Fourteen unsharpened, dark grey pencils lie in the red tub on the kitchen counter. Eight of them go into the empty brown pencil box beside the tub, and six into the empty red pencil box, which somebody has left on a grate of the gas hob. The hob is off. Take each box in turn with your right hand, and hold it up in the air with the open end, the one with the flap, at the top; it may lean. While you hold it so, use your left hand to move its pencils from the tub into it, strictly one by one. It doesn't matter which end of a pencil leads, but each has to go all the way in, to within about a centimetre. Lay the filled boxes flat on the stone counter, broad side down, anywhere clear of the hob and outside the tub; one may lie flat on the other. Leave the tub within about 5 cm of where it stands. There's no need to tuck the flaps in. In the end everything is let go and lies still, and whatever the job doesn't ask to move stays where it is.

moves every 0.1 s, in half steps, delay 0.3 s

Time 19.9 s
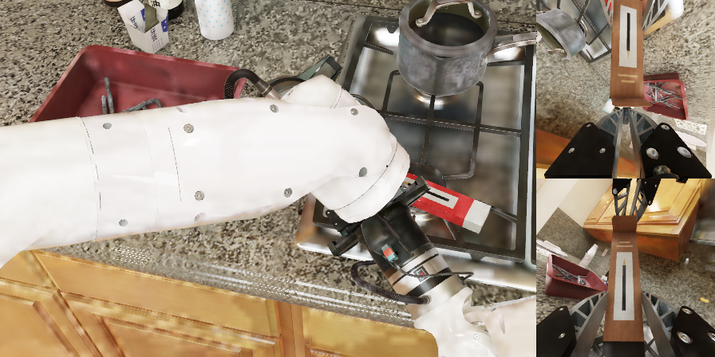C553 R511674388448474581578447533045e590628306 L490648390478561576431545443006e439581300

hold
L502500500500502500514
L502500500500502500511
L500502500500500502508
hold
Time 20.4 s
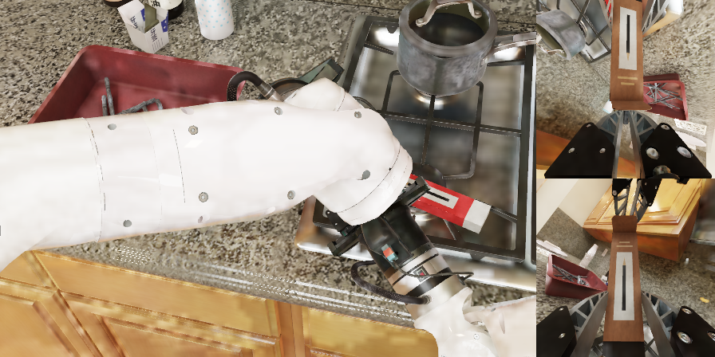C553 R511674388448474581578447533045e590628306 L491649390478561576431545443006e439581301

hold
hold
L484488495498496496500
L467476490496492492500
L450478492493486482500
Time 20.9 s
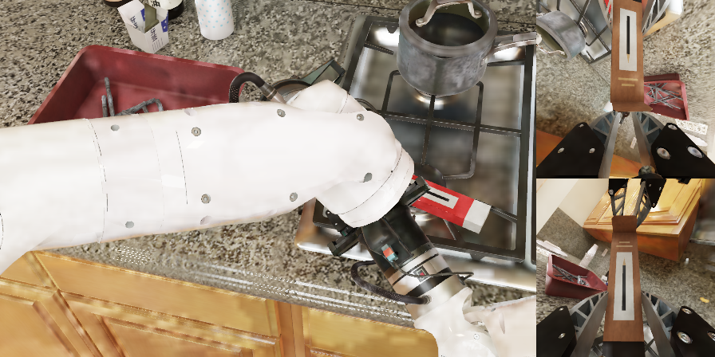C553 R511674388448474581578447533045e590628306 L491649390478561576430544444016e439581300

L440490495489482477500
L434508503487476475500
L436518509487476475500
L437530515487476475500
L435534517487474473500
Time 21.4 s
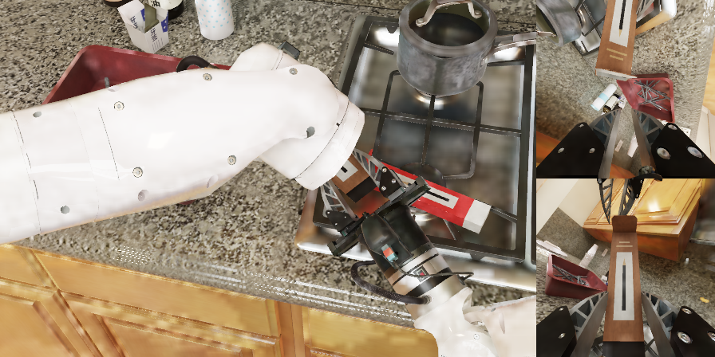C553 R511674388448474581578447533045e590628306 L480646389478569569444549433016e429582298

L463522512493484484500
L463522514493484484500
L457530516489480479500
L463522516493484484500
L467524516493486484500
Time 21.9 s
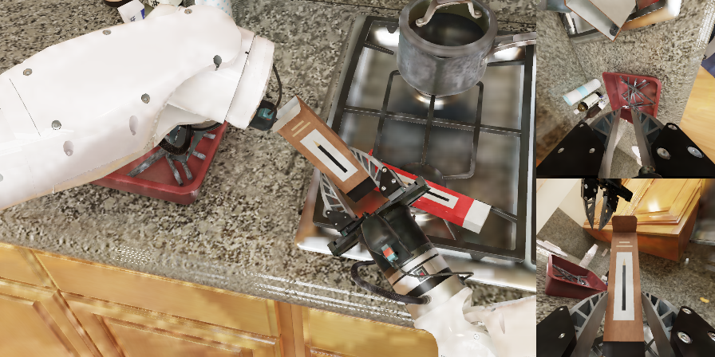C553 R511674388448474581578447533045e590628306 L466652392480579558466550420016e420587300

L457534518489480477500
L465524516493484482500
L469524516493484484500
L463536518489480479500e486522507
L445548525487474473500
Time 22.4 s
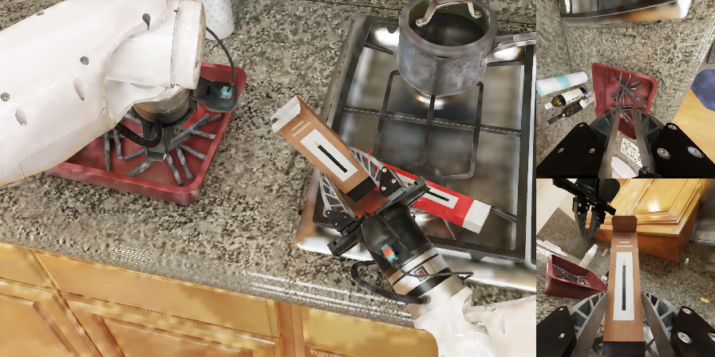C553 R511674388448474581578447533045e590628306 L455660396486587548489547412016e413595302

L447546527489474473500
L451550524489474473500
L455550526489476473500
L457552526487476475500
L457552526487474475500
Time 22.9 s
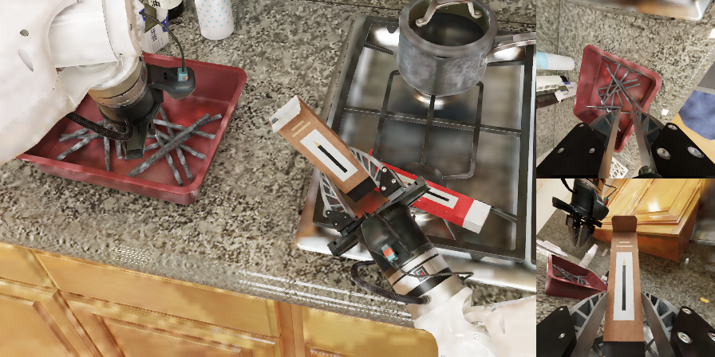C553 R511674388448474581578447533045e590628306 L445670400496593537515537408016e409602304

L463556524487474473500
L467558524489474473500
L473560521489476475500
L481554517489480479500
L489540513491484484500
